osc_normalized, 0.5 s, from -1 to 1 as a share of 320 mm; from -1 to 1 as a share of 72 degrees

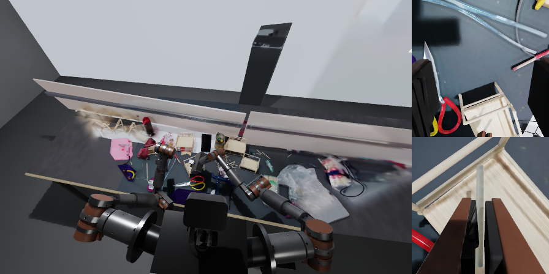R 508 132 107, 20 48 -85, 98 -16 14, 4. L 434 299 222, 20 6 -98, 94 27 21, 46. Camera -130 -2 1259, 63 4 -78, 11 -99 3

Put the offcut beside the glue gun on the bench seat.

[0.005, -0.010, -0.075, 0.003, 0.003, 0.000, 0.55, 0.000, 0.000, 0.000, 0.000, 0.000, 0.000, -0.28]
